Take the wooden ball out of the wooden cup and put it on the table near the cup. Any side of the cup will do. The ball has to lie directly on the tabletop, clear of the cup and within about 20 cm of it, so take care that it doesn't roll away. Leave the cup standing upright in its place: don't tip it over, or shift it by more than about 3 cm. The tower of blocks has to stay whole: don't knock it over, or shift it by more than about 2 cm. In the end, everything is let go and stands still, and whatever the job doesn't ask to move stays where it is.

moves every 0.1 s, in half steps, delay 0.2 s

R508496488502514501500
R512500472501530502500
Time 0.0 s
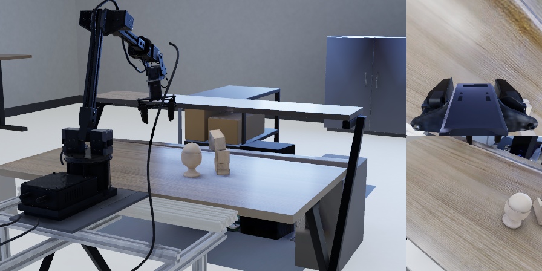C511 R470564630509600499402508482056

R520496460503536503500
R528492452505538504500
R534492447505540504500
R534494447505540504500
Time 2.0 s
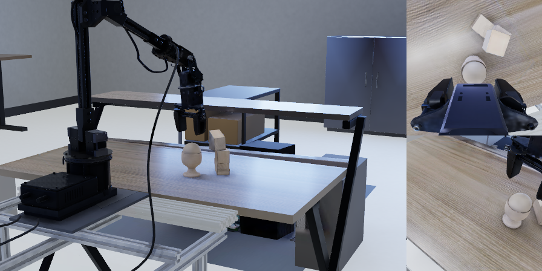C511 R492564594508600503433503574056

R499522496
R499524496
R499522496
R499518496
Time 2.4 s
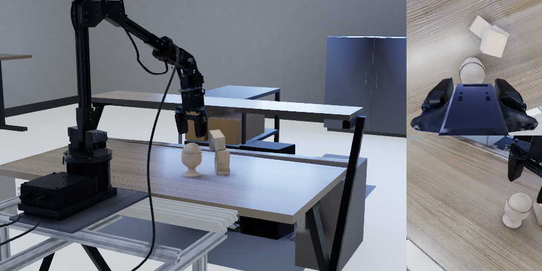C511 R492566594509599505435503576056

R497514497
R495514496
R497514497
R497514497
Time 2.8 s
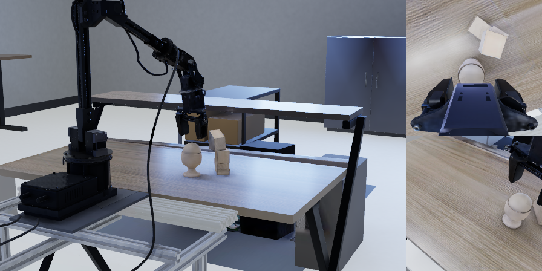C511 R493566593510599505435503576056

R496510499
R498506499
hold
hold
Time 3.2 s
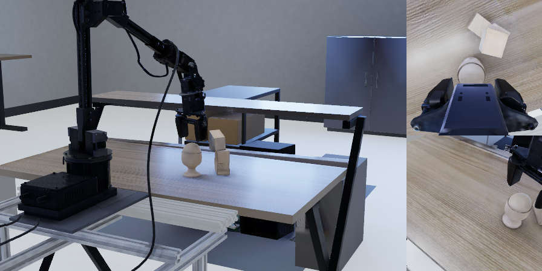C511 R492568593508600504435502576056

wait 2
R496510505
R491518508
R490518506
R495516505
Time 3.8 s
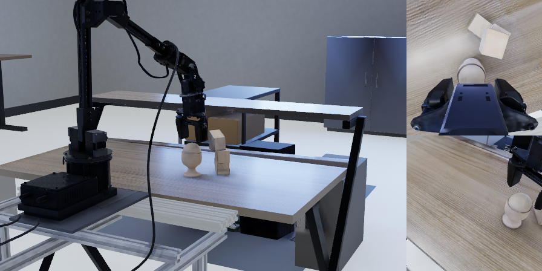C511 R492569593508600505435502576056

R496514505
R497516503
R497516503
R497516503
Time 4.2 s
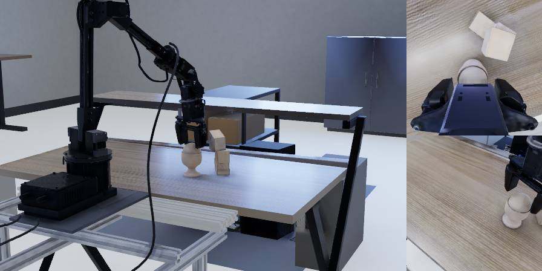C511 R492572594508600505435502576056

R498512501
R498506501
hold
R499500504
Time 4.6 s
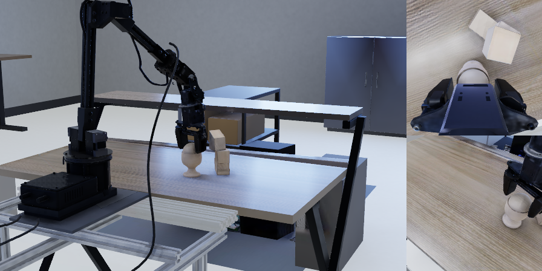C511 R492575594508600504435502576056

R499498504
hold
R499500502500500500474
R498500501500500500474
R499500502500500500485
R499498502500498500490
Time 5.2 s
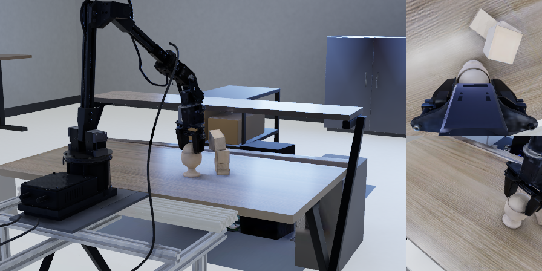C511 R492575594507600504435501576044

R500500500500500500490
R500500500500500500490
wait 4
R501480502
R503462503
R500442500
R500426500
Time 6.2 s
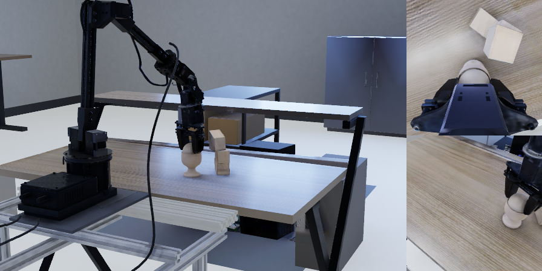C511 R491575593506600503435502576042

R502444501505500495490
R504472501505500495490
R502490501
R502492501
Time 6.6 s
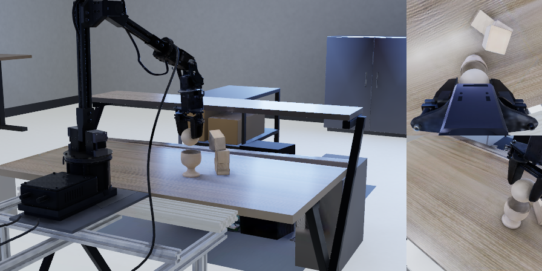C511 R491566593505600503435501576042

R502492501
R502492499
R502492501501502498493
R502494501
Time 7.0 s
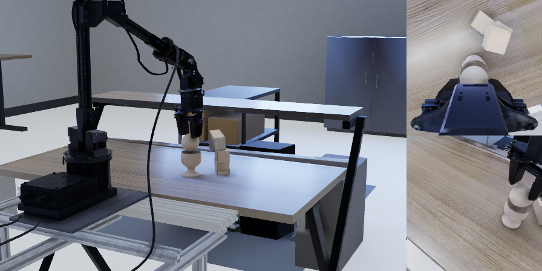C511 R491566593506600503435501576035

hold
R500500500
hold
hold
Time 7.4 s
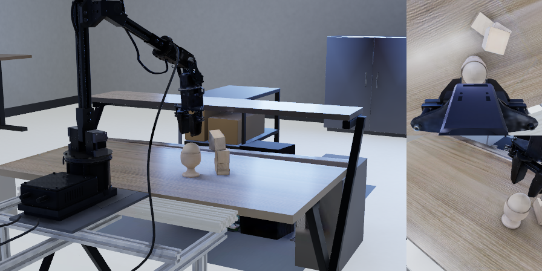C511 R491565594506600504435501576031

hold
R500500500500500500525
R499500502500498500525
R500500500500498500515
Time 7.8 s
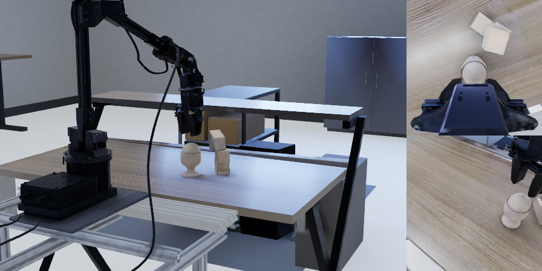C511 R491565594506600504436501577036

hold
hold
hold
hold
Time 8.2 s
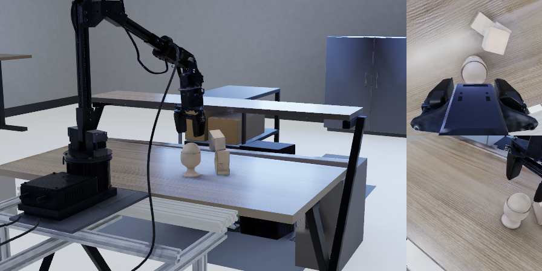C511 R491565594506600504436501577055

R500518492
R499532487
R501530488
R500532492
R503530497
R501528496
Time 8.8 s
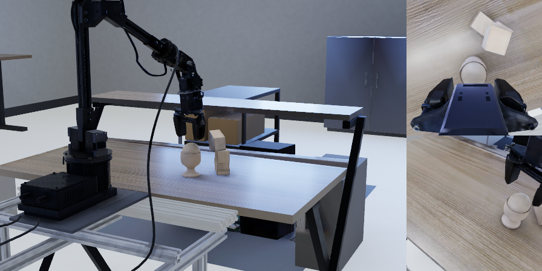C511 R491567593508600505434501575055

R499530496
R499528496
R499526496
R499526496
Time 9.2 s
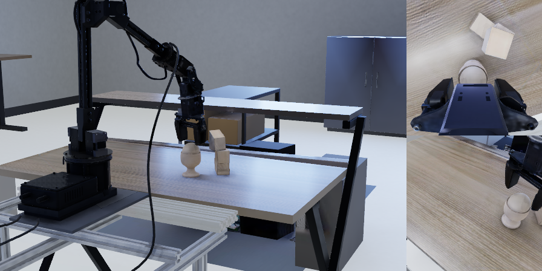C511 R492570594509599506434501575055

R499526496
R497522495
R497514495
R499512496
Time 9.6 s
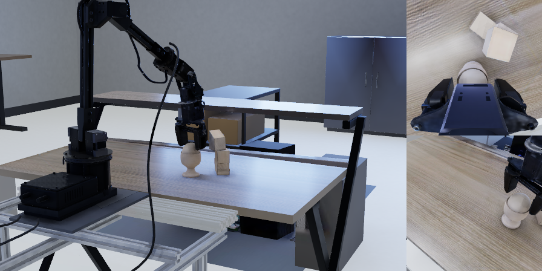C511 R492573594509599506434501575055

R499510498
R499510498
R499512496
R499508496
R499504498
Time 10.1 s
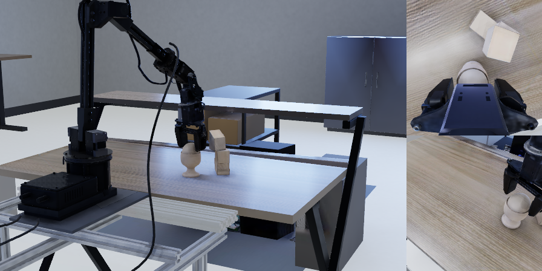C511 R492574593508600505434501575055

hold
hold
R500502500500500500475
R499500502500500500475
